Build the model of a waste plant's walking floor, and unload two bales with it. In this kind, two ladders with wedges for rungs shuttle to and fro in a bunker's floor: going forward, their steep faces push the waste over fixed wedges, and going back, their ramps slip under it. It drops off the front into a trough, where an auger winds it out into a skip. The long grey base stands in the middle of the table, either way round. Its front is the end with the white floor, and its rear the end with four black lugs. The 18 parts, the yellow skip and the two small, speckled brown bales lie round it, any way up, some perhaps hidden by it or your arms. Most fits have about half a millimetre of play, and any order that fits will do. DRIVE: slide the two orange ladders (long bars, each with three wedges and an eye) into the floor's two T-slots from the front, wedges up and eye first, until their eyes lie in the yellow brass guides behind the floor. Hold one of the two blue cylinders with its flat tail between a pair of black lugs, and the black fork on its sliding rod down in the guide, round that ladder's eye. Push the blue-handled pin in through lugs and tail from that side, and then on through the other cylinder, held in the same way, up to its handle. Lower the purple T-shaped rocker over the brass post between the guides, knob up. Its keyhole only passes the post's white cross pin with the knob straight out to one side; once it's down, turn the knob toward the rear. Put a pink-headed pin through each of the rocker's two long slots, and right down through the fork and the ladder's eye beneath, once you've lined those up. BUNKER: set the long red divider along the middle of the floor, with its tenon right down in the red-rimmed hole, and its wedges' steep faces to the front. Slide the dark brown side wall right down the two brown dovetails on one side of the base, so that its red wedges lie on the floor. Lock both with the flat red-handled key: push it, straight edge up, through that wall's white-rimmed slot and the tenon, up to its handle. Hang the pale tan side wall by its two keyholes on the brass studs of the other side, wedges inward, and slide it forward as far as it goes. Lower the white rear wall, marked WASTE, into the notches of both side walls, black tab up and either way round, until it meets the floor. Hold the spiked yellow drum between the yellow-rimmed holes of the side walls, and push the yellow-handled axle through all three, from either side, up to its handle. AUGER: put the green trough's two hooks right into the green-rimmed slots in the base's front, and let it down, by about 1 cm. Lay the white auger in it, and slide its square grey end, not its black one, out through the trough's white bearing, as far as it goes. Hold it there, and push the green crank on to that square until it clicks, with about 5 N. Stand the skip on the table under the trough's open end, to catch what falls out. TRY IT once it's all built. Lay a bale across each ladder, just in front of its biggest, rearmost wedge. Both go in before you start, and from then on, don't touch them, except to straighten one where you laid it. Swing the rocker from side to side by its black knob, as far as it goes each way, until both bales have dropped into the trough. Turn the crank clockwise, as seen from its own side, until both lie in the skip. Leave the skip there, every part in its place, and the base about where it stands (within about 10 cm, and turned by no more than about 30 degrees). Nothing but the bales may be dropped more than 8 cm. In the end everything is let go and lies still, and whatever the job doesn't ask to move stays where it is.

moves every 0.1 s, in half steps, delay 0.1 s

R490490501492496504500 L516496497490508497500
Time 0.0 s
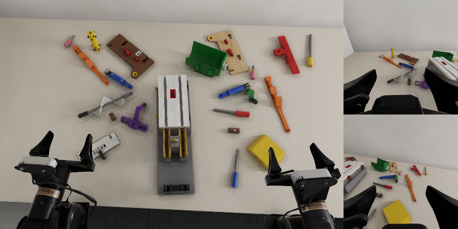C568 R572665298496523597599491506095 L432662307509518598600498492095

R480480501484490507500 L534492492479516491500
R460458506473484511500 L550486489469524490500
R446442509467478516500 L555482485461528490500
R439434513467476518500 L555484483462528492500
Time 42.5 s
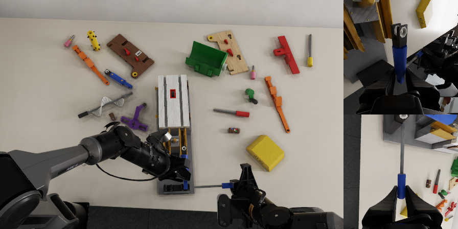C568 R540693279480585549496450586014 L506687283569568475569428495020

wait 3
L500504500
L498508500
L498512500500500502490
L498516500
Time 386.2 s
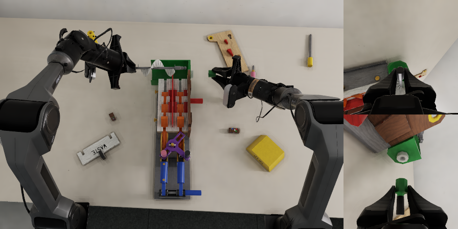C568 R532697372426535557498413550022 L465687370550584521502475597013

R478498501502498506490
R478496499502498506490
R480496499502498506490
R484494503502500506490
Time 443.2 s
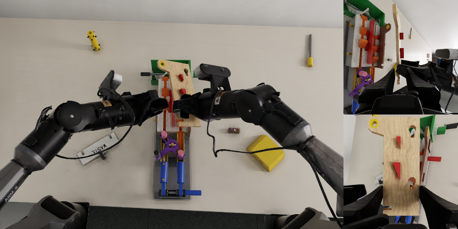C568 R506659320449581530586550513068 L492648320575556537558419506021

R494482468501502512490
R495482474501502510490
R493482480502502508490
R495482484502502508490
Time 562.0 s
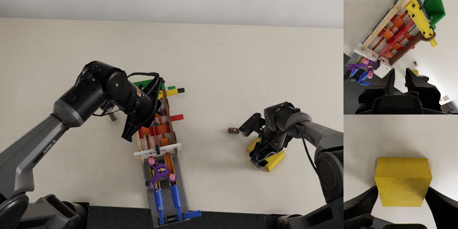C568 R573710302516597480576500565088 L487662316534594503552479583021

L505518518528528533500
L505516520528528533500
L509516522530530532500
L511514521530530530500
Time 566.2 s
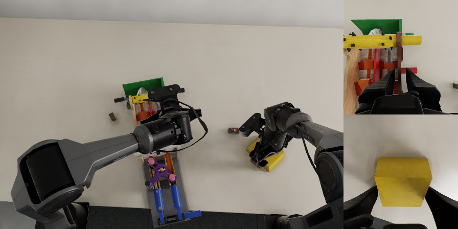C568 R573710302516597480576500565088 L494684329490587549598500519021

L496518506
L496514504
L496508502
L496504500
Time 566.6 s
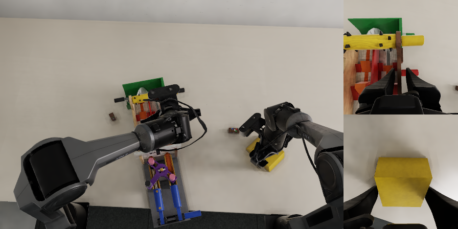C568 R573710302516597480576500565088 L494686331490587549598500519021

L498502498
L498502498
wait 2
R500500500498500500470 L498502498500498500479
R500500500498500500470 L498500498500498500479
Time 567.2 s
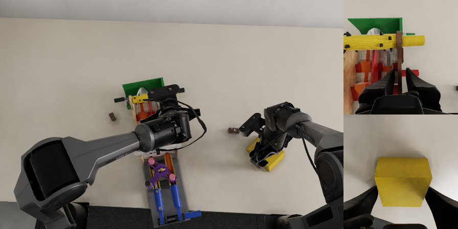C568 R573710302516597480576500565081 L494687331490587549598501519015

R500500500498500500483 L500500498500500500492
R500498500498500500487 L500500500500500500494
R500498500498500500487 L500500500500500500494
R500498500498500500487 L500500500500500500494
hold
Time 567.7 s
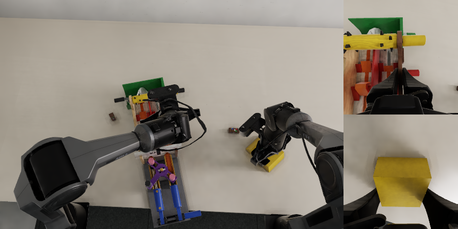C568 R573710302516597480576500565072 L493687331490587549598501519007

hold
hold
hold
L506500506
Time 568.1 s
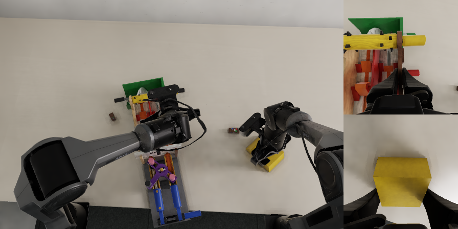C568 R573710302516597480576501565072 L493687331490587549598501519007

L511498513500502500494
L517498519500504500494
L521498525502506500494
L519498523502506498494
L524498529502506496494
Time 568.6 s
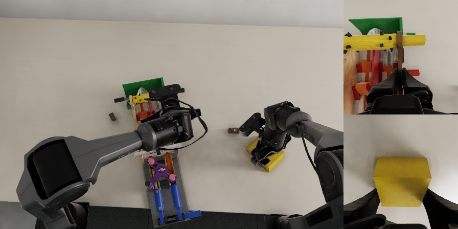C568 R573710302516596480576501565072 L494687331488587548598503519007

L528498533504508494494
L530498536504508494494
L532498540504510492494
L536496544506512492494
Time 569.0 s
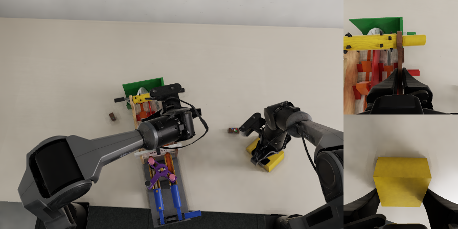C568 R573710302516596479576501565072 L494687331486587547598505520007

L538496546506512492494
L536496542508512492494
L534496538508512492494
L500500500500500500494
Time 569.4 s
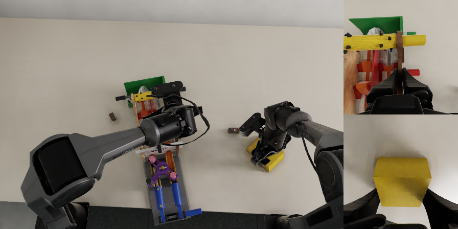C568 R573710302516596479576501565072 L495687332486588546598505519007

L500500500500500500494
L502500504
L502500504
L503498510
L503496516
L501494520
L501492526
L501492524
L502490530
L500488536
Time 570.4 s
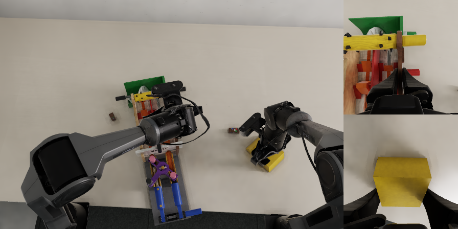C568 R573710302516596479576501565072 L495687332486588545598505519007

L502488534
L502488534
L502488534506502500494
L502488534506502498494
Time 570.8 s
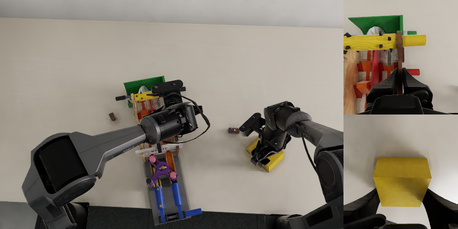C568 R573710302516596479576501565072 L495687332486589544598506520007

L502488534506502498494
L502488534506502498494
L502488534506502498494
L502488534506502498494
L502488534506502498494
L502488534506502498494
L502488534506502498494
L502488534506502500494
L502488534508502500494
L502488534508502498494
R500500500500500500514 L501492528506502498514
R500500500500500500514 L501494522504502498514
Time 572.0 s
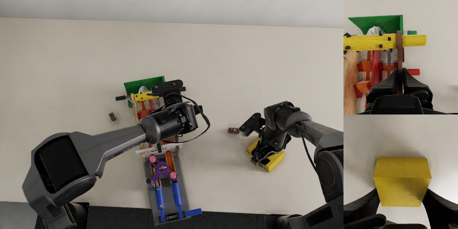C568 R573710302516596479576501565073 L494687332486589543598506520008

R500500500502500500510 L503496516504502498510
L508498500500502498500
L510500491
L510500491
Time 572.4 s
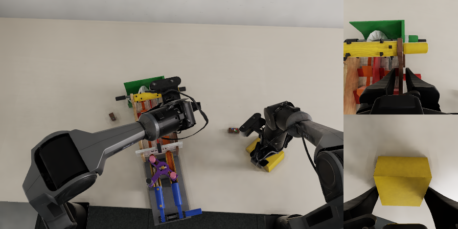C568 R573710302517596479576501565085 L493687335486588544598505521019

L508498494
L506498496
L506498496
L506498496
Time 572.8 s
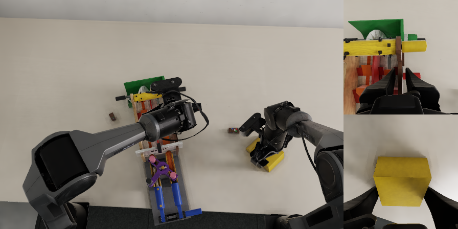C568 R573710302516596479576501565085 L494687334486588544598506520019

L506498496
L504498498
L504498498
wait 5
R496484504 L502486494
R494466506 L503472488
